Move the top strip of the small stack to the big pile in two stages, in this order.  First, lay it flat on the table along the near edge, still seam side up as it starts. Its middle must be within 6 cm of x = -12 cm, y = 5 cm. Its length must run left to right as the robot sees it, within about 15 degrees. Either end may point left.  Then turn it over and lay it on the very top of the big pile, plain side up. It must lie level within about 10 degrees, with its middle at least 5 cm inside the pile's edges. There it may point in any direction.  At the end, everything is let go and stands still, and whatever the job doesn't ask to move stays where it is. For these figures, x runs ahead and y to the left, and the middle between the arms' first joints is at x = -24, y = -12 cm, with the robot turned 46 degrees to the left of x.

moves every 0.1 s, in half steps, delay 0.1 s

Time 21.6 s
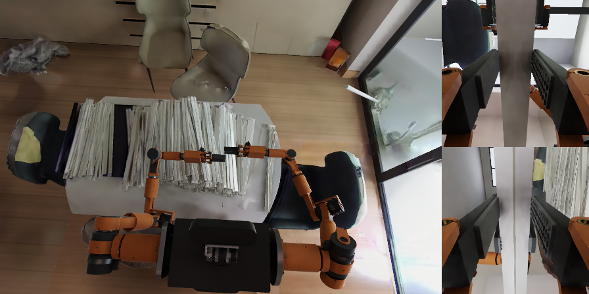C569 R515794359400501505501600498032e624797281 L516793347600500495500400501032e429805276

R500500500500500500504
R500500500500500500526
R500500500500500500525
R500500500500500500520
R500500500500500500505
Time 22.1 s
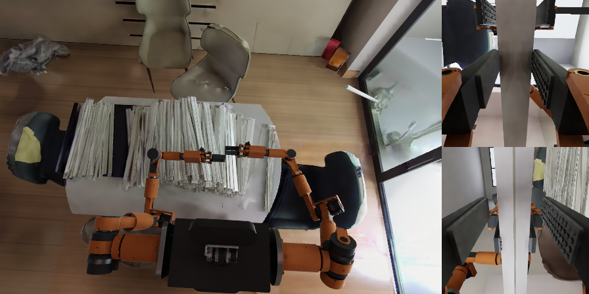C569 R515794359400501505500600499054e625797281 L516793347600500495500400501032e429805277

hold
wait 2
R514500499 L490502507500500502500
R528500498 L481502515
R548500497 L465502526501500516500e446494535
R560502496 L456506533502500530500e429488550
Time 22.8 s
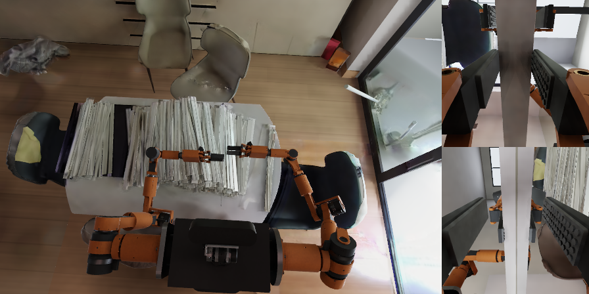C569 R521793359400500505500600499054e627796281 L512794350600505495506400502032e425803281

R568500498 L444508539504500542500
R568500498 L440508544505500546500
R564500496 L441506546507500548500
R558500497 L442504543505502548500
R550500497 L444508541505502548500
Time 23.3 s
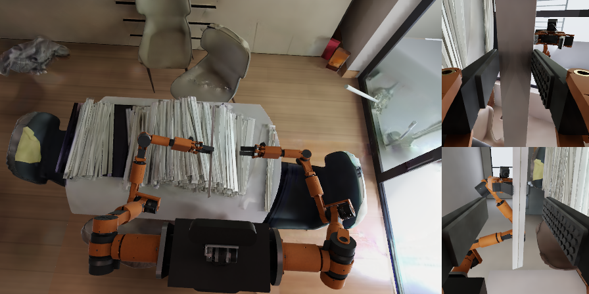C569 R537793358400500505500600499054e636794278 L497796361589545495545411499031e410794299

R540502498 L446508539505500548500
R532502498 L444510539505500550500
R524500501 L444510541505500548500
R512500501 L446512541505500548500
L446514539505502548500e513438557
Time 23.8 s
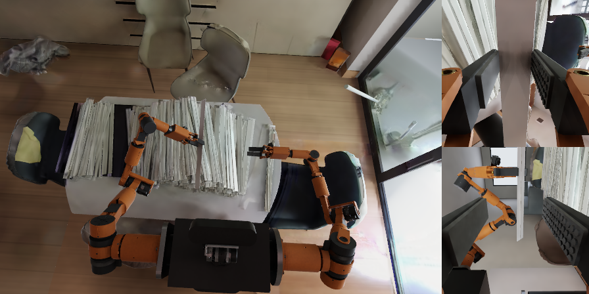C569 R545794357400500505500600499054e639793277 L483799371560580496580440497031e406778318

L448520537505502548500e519442549
L448524537503500548500
L450534537503500548500
L452542535505500548500
L460552528505500544500
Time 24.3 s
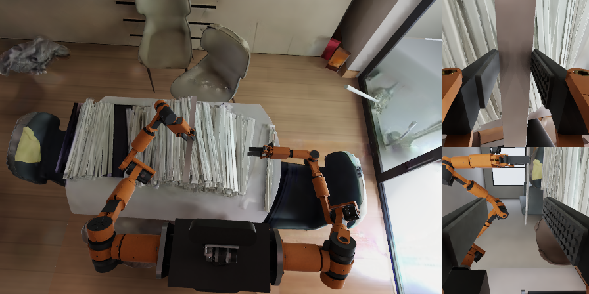C569 R545794357400500505500600499054e640793277 L468808381519598499598481495031e410765329

L463560526502500542500
L475560520501500524500
L485554513500502506500
L488550507
L494546502
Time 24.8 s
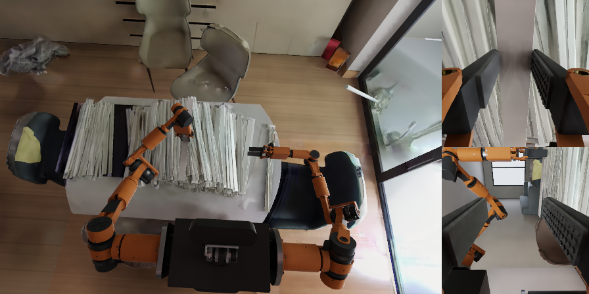C569 R545794357400500505500600499054e640793277 L463822385500600500600500494031e414763331

L498536500
L498528500
L500520500
L500512500e506512492
L500506500
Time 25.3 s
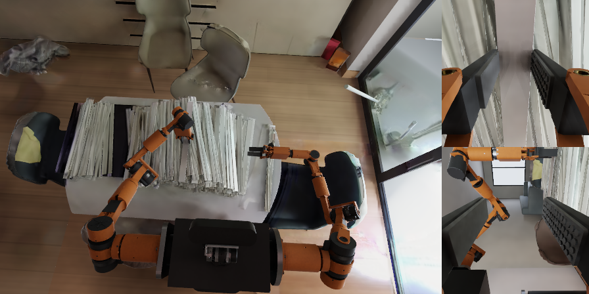C569 R545794357400500505500600499054e640793277 L462829385500600500600500494031e414766329

hold
hold
hold
L500500500500500500525
L500500500500500500525
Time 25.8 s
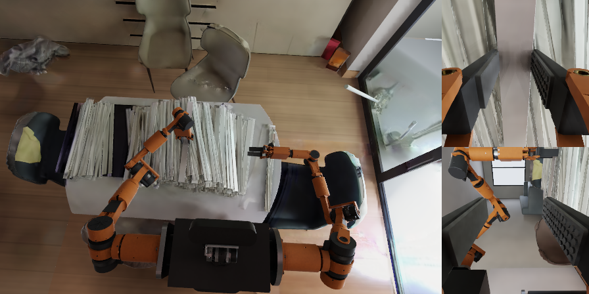C569 R545794357400500505500600499054e640793277 L462830385500600500600500494037e414767329

L500500500500500500519
hold
hold
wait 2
L500488500
L500476500
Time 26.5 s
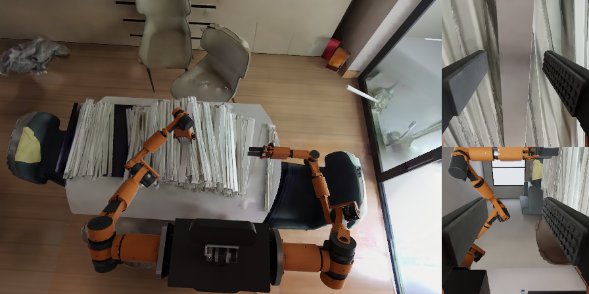C569 R545794357400500505500600499054e640793277 L461830385499600499600501494055e414766329

L496460494
L493446490
L489440479
L482440467
L478450463
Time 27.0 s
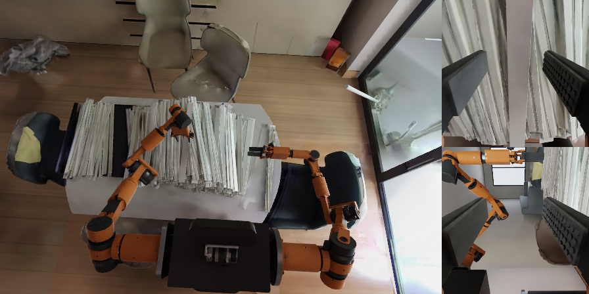C569 R545794357400500505500600499054e640793277 L459815380500600500600500494055e412764330

L476460461
L480470467
L482476469
L484482475
L489486481
